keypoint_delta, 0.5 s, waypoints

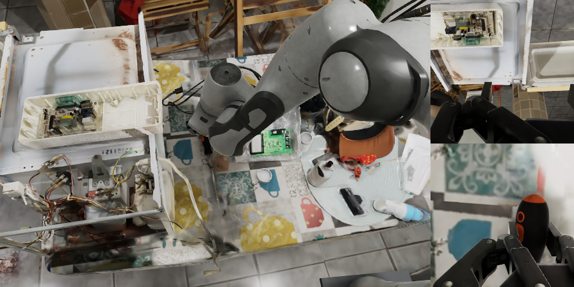R 1 876 478, -13 99 9, 97 11 22, 37. L -416 322 251, -3 87 49, -100 2 -9, 89. Camera 904, 4 89 45, 100 -4 0

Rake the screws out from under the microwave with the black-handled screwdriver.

R506472531533503518463496494
